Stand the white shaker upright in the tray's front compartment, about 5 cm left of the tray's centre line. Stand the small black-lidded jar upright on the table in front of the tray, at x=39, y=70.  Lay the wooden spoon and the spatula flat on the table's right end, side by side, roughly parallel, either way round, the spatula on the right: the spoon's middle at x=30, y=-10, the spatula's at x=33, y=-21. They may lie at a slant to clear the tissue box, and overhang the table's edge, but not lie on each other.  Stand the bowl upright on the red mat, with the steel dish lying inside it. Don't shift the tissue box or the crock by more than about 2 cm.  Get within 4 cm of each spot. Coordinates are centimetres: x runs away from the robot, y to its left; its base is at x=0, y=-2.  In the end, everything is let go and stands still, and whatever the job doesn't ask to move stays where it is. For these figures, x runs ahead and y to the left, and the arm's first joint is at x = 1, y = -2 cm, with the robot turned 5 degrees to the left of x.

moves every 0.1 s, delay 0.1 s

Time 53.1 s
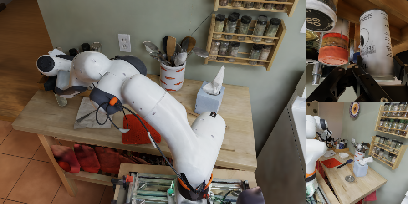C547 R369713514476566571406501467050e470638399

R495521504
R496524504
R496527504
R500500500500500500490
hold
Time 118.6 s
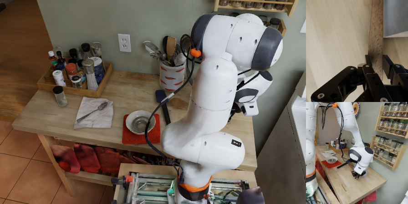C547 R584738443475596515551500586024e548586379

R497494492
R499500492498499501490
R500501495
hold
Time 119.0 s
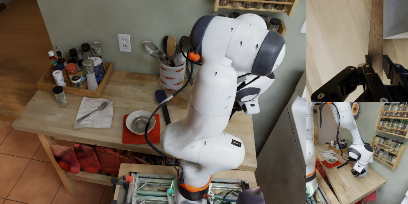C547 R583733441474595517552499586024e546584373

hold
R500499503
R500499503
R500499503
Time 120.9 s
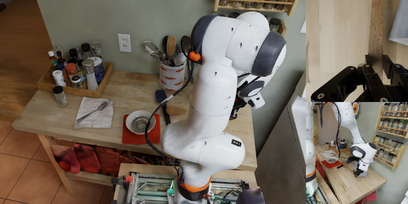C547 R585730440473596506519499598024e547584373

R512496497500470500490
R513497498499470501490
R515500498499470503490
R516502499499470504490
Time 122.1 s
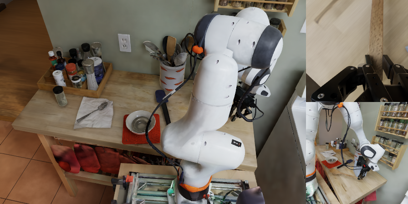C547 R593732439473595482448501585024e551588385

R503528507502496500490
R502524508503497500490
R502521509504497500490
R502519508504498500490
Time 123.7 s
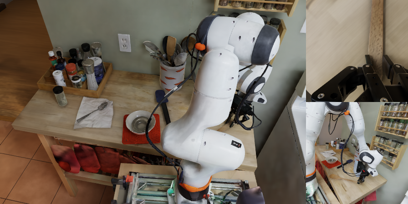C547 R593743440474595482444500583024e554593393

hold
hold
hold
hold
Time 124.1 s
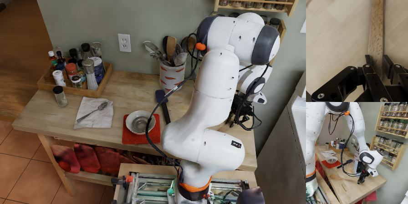C547 R594744440474595483444500583024e554594394

hold
hold
R499499499500500500516
R499499499500500500516
R499499499500500500516
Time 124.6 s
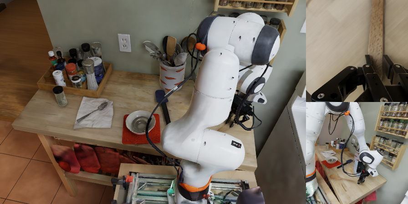C547 R594744440474595483444500583027e554594394

R499499499500500500509
hold
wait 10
R503476503500498500509
R507453507500497499509
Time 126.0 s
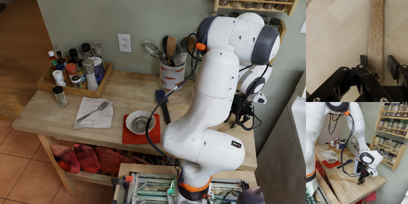C547 R594744440474595483444500583040e554594394

R504432508500492499507
R501418507500488498500
R493415505501485498500
R487418503501483497500
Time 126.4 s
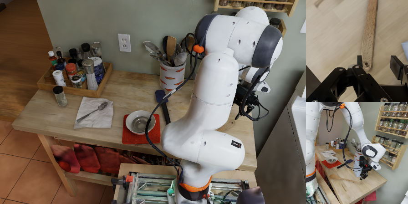C547 R594727443476596483436498577049e550588384

R476437502501482496500
R467456503501482496500
R460472503501482496500
R456484503501482496500
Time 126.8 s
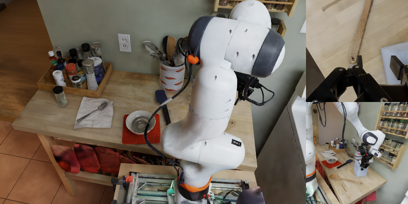C547 R587708446481597483424497565049e544583370

R456490502501482495500
R457492503502483495500
R470494502502487496500
R471496505504488496500
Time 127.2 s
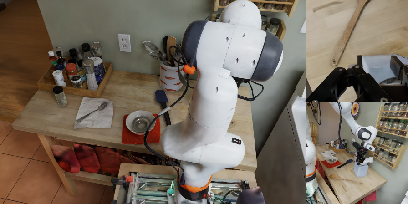C547 R572704448487597482414498551049e540582363

R470499508505487495500
R465501510505485495500
R472501508504487496500
R471503509504487496500
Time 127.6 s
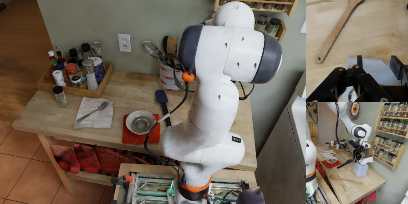C547 R561703450491598484408498540049e538582359

R470505511505486496500
R465507514506485496500
R472506511505488497500
R470507512505487497500
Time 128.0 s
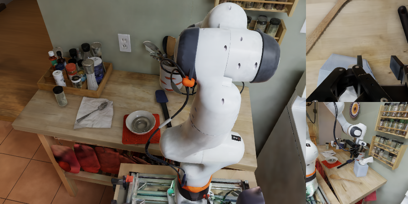C547 R552704453494599487404498529049e536581358

R469508513505487498500
R464510515505485498500
R471509513504488498500
R469510515504487499500
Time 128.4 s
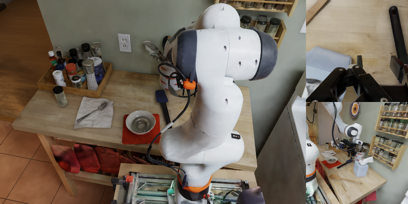C547 R540706456497600491401499516049e535581358

R467512517504486499500
R464513519504486499500
R468513517504488499500
R471512517503489500500
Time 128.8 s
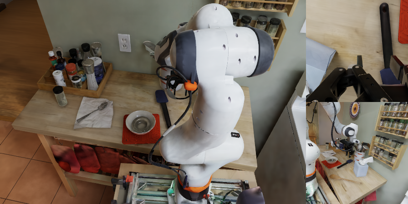C547 R530708459499600495400499503049e534581360

R476510516503490500500
R479508516502491500500
R481507515502492500500
R483506515502493500500
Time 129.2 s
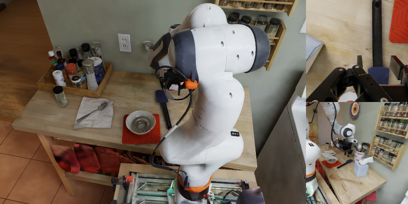C547 R523710461500600497400499494049e533582362

R485505515501493500500
R487505515501494500500
R488505515501495500500
R488505515501495500500
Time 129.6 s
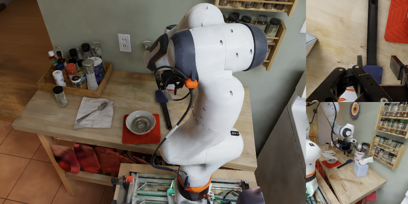C547 R519711462500600499401499489049e533582363

R487505514501495499500
R490505513501496499500
R493504512501497499500
R496504512
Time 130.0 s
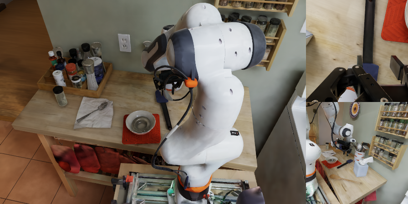C547 R516711463500600500401500486049e532582364

R498503511
R498503511
R498503511
R498504510
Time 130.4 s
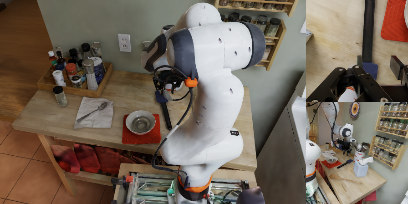C547 R516711464500600500401500486049e532582365

R498503507
R499503504
hold
hold
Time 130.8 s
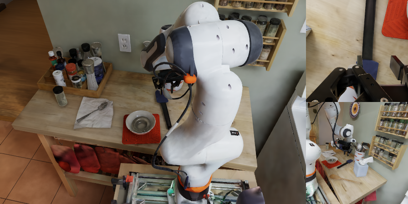C547 R515712466500600500401500485049e532582368

R501498499
R501498498
R501498498
R501498498
R501498498
R501498498
R501498498
R501498498
R501499498
R501499497
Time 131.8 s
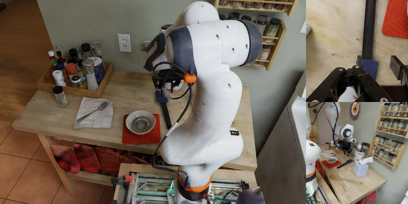C547 R515712467500600500401500484049e532582368

R501500497
R501501497
R500501498
hold
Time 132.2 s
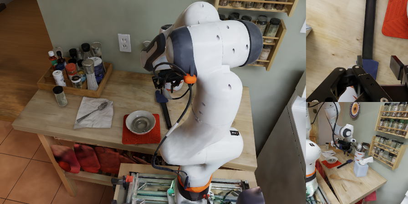C547 R515712466500600500401501484049e532582367

hold
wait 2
R500514497
R500529494
R500541492500501500500
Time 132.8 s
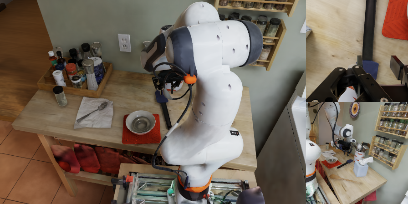C547 R516713465500600500401501485049e532582368

R499551493
R499555496
R498553499500501501500
R497541501
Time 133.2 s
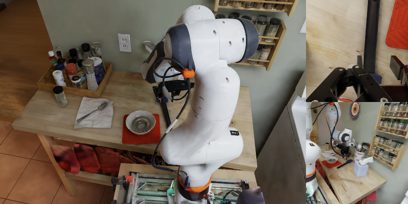C547 R516725462501600500401501485049e531583373

R498535504
R498530505
R499527506
R499526506
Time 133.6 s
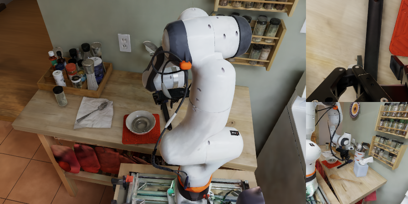C547 R516734461500600500401500486049e531586381

R500523506
R500520506
R500518506
R500517507
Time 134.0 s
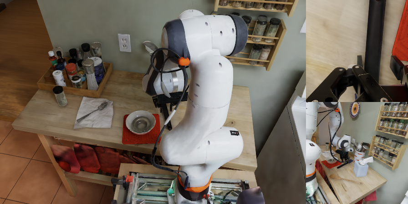C547 R515739461500600500401500486049e530587386

R501517507
R501516507
R501513507
R501511508
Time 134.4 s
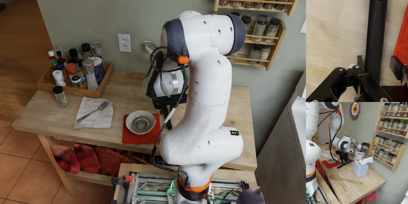C547 R515742460500600500401500486049e530588388

R501508508
R501507508
R501506508
R501506508
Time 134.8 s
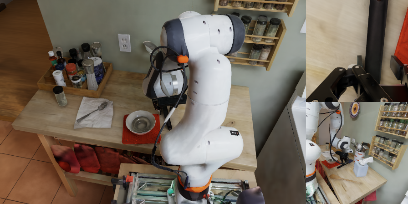C547 R515743460500600500401500486049e530589389

R502506507
R502505505
R501504503
R501502501
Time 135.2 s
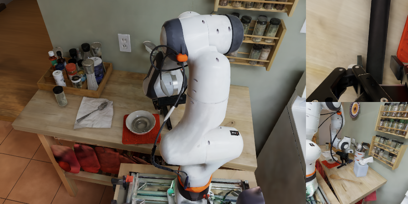C547 R515744462500600500401500486049e530590391

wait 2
R500498499
R500498499
R500498499
R500498499
R500498499
R500498499
R500498499
R500498499
R500498499
R500498499
R500498499
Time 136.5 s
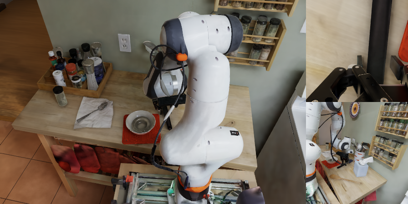C547 R516745463500600500401500486049e530590392

R500499498
R500500498
R500500497
R500500497
R500500498
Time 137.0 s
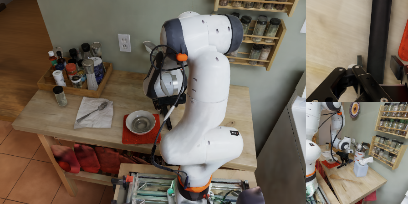C547 R516745463500600500401500486049e530590392

hold
hold
hold
R500500500499500500460
R500500500499500500460
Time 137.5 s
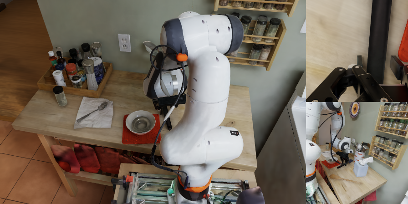C547 R516745462500600500401500486048e530590392

R500500500499500500460
R499500500499500500464
R499500500499500500473
R499500500499500500473
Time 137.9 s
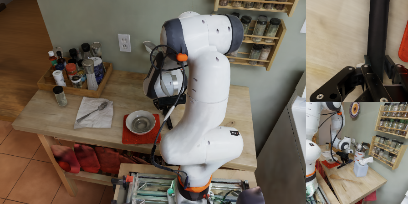C547 R516745462500600500401500486028e530590392

R499500500499500500473
hold
hold
hold
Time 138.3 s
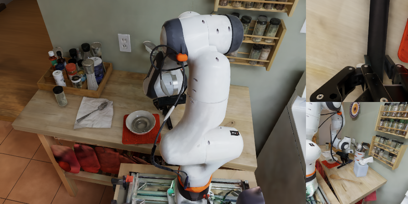C547 R516744462500600500401500486028e530590392

hold
R500478501
R500455501
R500456501
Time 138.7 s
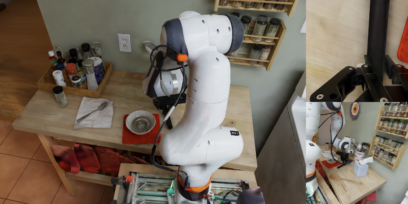C547 R516743462500600499401500486028e530589390

R500465501
R500481498
R500494496
R500501495
